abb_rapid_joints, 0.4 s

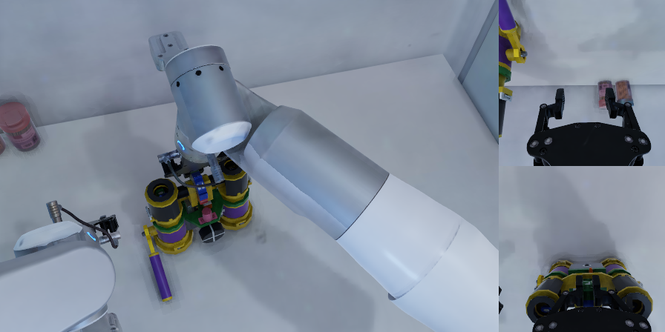R joints 73 2 -55 -54 126 60 -79, 600 -8 139, 34 10 -94, 18 -98 -4, 12. L joints -109 29 127 -96 30 -1 -56, 550 153 111, 59 12 -80, -15 99 3, 49. Camera 205 -3 744, 53 -12 -84, -21 -98 0
T_ROB_R: MoveAbsJ [73.0,1.8,-55.5,-53.7,125.9,59.6,-78.9], vmax, fine, tool0;
T_ROB_R: g_MoveTo 11.8;
T_ROB_L: MoveAbsJ [-109.0,29.2,126.5,-96.4,30.3,-1.1,-55.6], vmax, fine, tool0;
T_ROB_L: g_MoveTo 49.5;

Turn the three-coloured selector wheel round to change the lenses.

T_ROB_R: MoveAbsJ [74.6,0.6,-56.4,-50.3,126.5,59.9,-79.4], vmax, fine, tool0;
T_ROB_R: g_MoveTo 0.0;
T_ROB_L: g_MoveTo 50.1;
